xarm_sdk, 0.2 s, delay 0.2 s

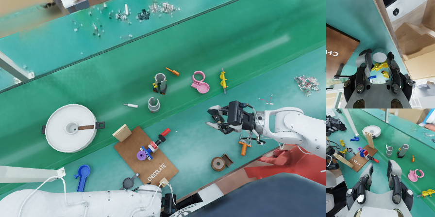R 322 -227 246, 59 74 -33, 78 -62 0, 40. L 149 133 21, -5 21 -98, -86 50 15, 39. Camera 216 4 910, 29 -14 -95, -44 -90 0
right.set_servo_cartesian([321.9, -226.7, 246.3, 179.8, -70.6, 51.6])
right.set_gripper_position(282)
left.set_servo_cartesian([149.2, 132.9, 20.6, 171.0, 8.8, -121.5])
left.set_gripper_position(276)

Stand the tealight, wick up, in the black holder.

right.set_servo_cartesian([321.8, -226.6, 246.2, 179.8, -70.5, 51.6])
right.set_gripper_position(285)
left.set_servo_cartesian([154.4, 131.8, 63.7, 175.9, 5.2, -123.8])
left.set_gripper_position(0)
